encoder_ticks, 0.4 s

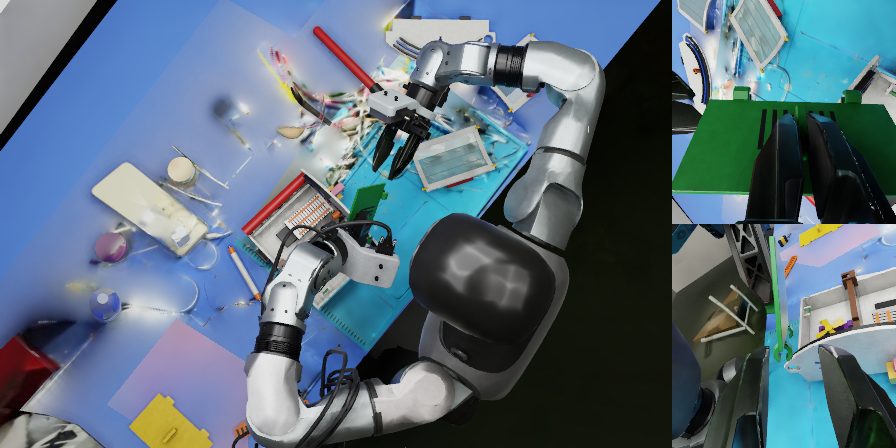R joints -45 -85 42 -6 78 17 72, 214 -110 189, -8 94 -32, 86 -10 -50, 26. L joints -108 64 -94 -21 -17 -22 -43, 193 -22 178, -15 -62 -77, -18 78 -60, 6. Camera 130 154 1206, 10 -15 -98, -84 -55 0
1540,1085,2528,1982,2939,2237,2870,26,815,2772,981,1809,1858,1798,1558,6

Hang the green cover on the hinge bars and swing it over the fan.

1542,1083,2528,1982,2939,2237,2871,26,754,2816,948,1700,1967,1852,1458,0
